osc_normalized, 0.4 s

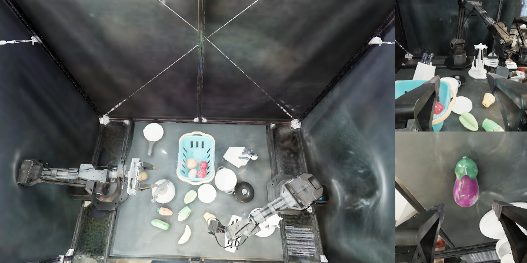R -204 -183 56, -5 -16 -99, 96 -27 0, 63. L 8 175 303, 0 -100 2, -100 0 6, 63. Camera -213 -3 1241, 42 1 -91, 2 -100 0

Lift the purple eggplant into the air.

[-0.008, -0.017, -0.111, -0.001, 0.001, -0.015, -1.00, 0.000, 0.000, 0.000, 0.000, 0.000, 0.000, -1.00]
